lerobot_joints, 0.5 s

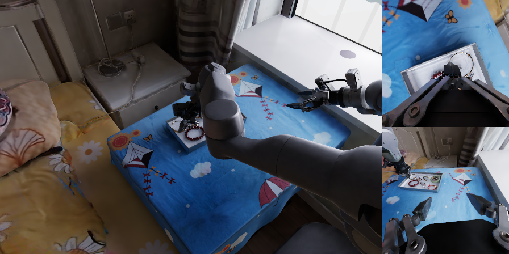R joints -85 38 20 138 59 -31 39, 416 -202 179, 81 15 -57, 18 -98 0, 88. L joints -11 -84 63 -43 -147 -16 -76, 666 152 24, 23 35 -91, 88 -47 4, 1. Camera 48 581 904, 52 -41 -75, -62 -78 0
{"right_j1.pos": -85.3, "right_j2.pos": 38.4, "right_j3.pos": 20.3, "right_j4.pos": 138.2, "right_j5.pos": 59.5, "right_j6.pos": -31.3, "right_j7.pos": 39.1, "right_grip.pos": 100, "left_j1.pos": -10.5, "left_j2.pos": -83.8, "left_j3.pos": 63.0, "left_j4.pos": -43.3, "left_j5.pos": -146.6, "left_j6.pos": -15.8, "left_j7.pos": -76.4, "left_grip.pos": 2}

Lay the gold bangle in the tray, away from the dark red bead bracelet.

{"right_j1.pos": -85.3, "right_j2.pos": 38.4, "right_j3.pos": 20.3, "right_j4.pos": 138.2, "right_j5.pos": 59.5, "right_j6.pos": -31.3, "right_j7.pos": 39.1, "right_grip.pos": 100, "left_j1.pos": -9.6, "left_j2.pos": -84.6, "left_j3.pos": 63.2, "left_j4.pos": -41.5, "left_j5.pos": -146.4, "left_j6.pos": -15.5, "left_j7.pos": -75.1, "left_grip.pos": 0}
